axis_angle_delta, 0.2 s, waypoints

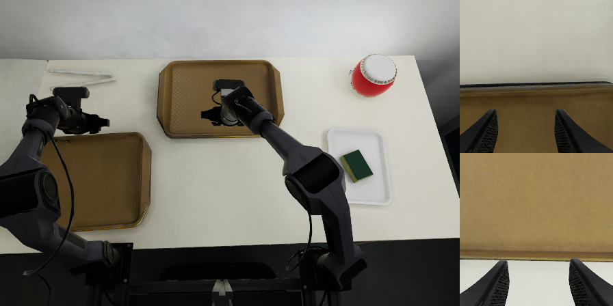R 417 -10 121, 29 11 -95, 8 -99 -9, 46. L 374 403 123, 30 3 -95, 6 -100 -1, 46. Camera -12 -13 942, 36 -1 -93, 3 -100 2

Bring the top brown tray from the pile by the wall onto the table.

right position: 2.5 -3.6 1.0; rotation: -0.84 -0.55 0.04 3.7; gripper: 4.6
left position: 2.8 -3.1 0.3; rotation: 0.76 -0.61 0.21 2.2; gripper: 4.6
